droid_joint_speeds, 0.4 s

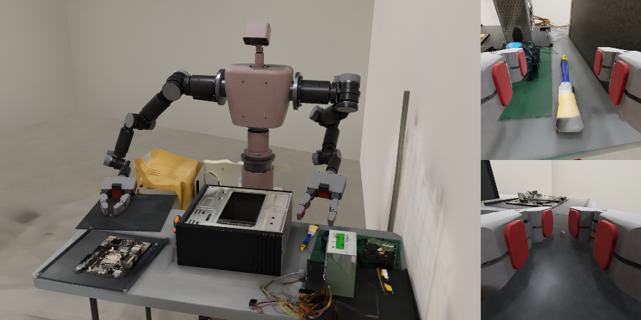R joints -106 43 -137 33 -140 -84 20, 465 -532 30, 95 28 -11, 29 -96 1, 28. L joints -27 -114 111 -121 54 -9 -21, 412 313 72, 94 -13 -31, -14 -99 0, 106. Camera 2072 432 912, -91 -23 -34, -24 97 0

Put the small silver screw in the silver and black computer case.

[0.09, 0.11, 0.00, -0.22, -0.08, -0.07, 0.07, 0.74, 0.00, 0.00, 0.00, 0.00, 0.00, 0.00, 0.00, 0.00]
